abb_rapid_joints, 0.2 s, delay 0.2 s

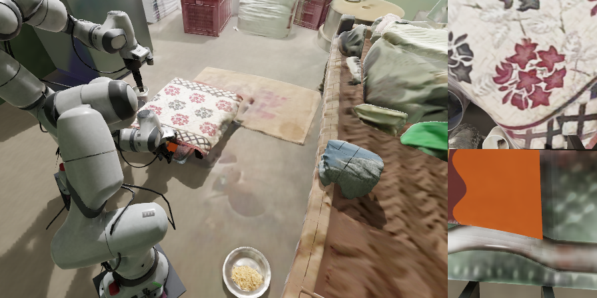R joints 70 44 -10 -119 17 166 18, 313 209 11, 8 3 -100, 48 -88 1, 49. L joints 9 -16 19 -148 7 132 38, 377 471 303, 1 0 -100, -29 -96 0, 86. Camera 73 -608 1008, 41 52 -75, 79 -62 0
T_ROB_R: MoveAbsJ [70.2,43.9,-10.1,-119.3,16.6,166.2,18.1], vmax, fine, tool0;
T_ROB_R: g_MoveTo 48.7;
T_ROB_L: MoveAbsJ [8.8,-16.3,19.0,-147.7,6.9,132.4,38.3], vmax, fine, tool0;
T_ROB_L: g_MoveTo 86.2;

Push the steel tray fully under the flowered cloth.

T_ROB_R: MoveAbsJ [70.0,44.0,-10.1,-118.9,16.4,166.0,18.1], vmax, fine, tool0;
T_ROB_R: g_MoveTo 49.0;
T_ROB_L: g_MoveTo 86.1;
